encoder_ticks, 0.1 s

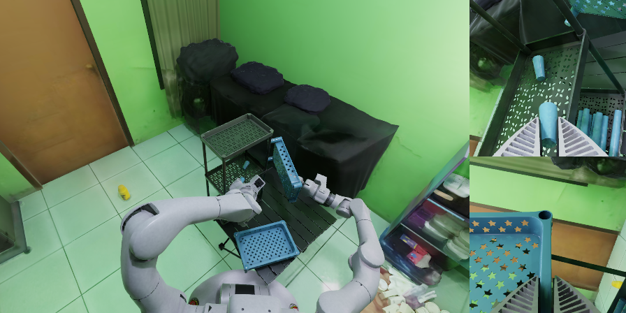R joints 17 -55 -70 -47 127 -61 46, 692 -175 230, 49 87 6, 20 -4 -98, 13. L joints -116 15 133 -123 -156 28 45, 551 48 319, 79 6 -61, -39 -71 -59, 17. Camera -125 59 1187, 70 2 -72, 5 -100 2
2238,1427,1247,1516,3495,1359,2573,13,732,2224,3560,648,268,2366,2562,17

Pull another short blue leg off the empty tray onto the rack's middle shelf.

2238,1427,1247,1516,3495,1359,2573,0,754,2216,3571,673,296,2369,2550,4
